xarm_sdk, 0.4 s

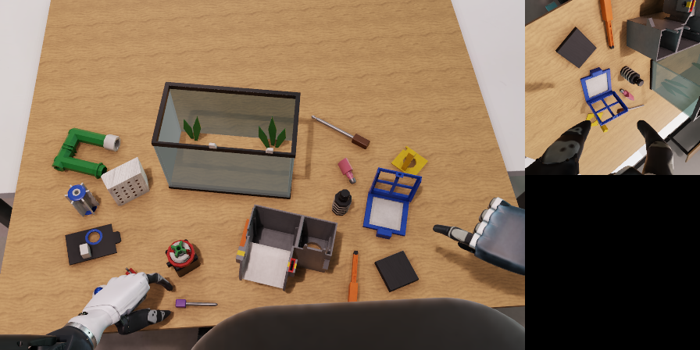R 340 -254 207, 49 34 -80, 29 80 52, 45, tips 11 88 175, 12 148 182, -3 97 122, -22 100 124, -41 101 123. L 306 186 37, 0 -58 -81, 100 -4 3, 32, tips -10 94 175, -10 144 186, 4 98 123, 23 100 124, 41 103 123. Camera 109 34 886, 45 -2 -89, -5 -100 0
right.set_servo_cartesian([339.6, -253.5, 206.9, 146.9, 16.9, 149.3])
right.set_gripper_position(398)
right.move_thumb(11.3, 87.9, 175.2)
right.move_index(11.7, 148.0, 182.4)
right.move_middle(-3.1, 97.0, 122.2)
right.move_ring(-22.5, 99.6, 124.1)
right.move_little(-41.1, 101.2, 123.4)
left.set_servo_cartesian([306.1, 186.4, 37.0, 178.1, 35.4, 86.6])
left.set_gripper_position(283)
left.move_thumb(-9.8, 93.8, 175.4)
left.move_index(-10.3, 143.7, 186.2)
left.move_middle(3.7, 98.0, 122.8)
left.move_ring(23.0, 100.4, 123.9)
left.move_little(41.5, 102.8, 123.1)

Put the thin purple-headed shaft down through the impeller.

right.set_servo_cartesian([339.6, -253.7, 207.0, 146.9, 16.9, 149.2])
right.set_gripper_position(436)
right.move_thumb(11.3, 88.2, 175.1)
right.move_index(11.7, 147.6, 182.4)
left.set_servo_cartesian([303.1, 177.4, 21.0, 179.5, 35.4, 86.9])
left.set_gripper_position(256)
left.move_thumb(-9.8, 93.7, 175.4)
left.move_index(-10.4, 144.4, 186.2)
left.move_little(41.4, 102.8, 123.0)
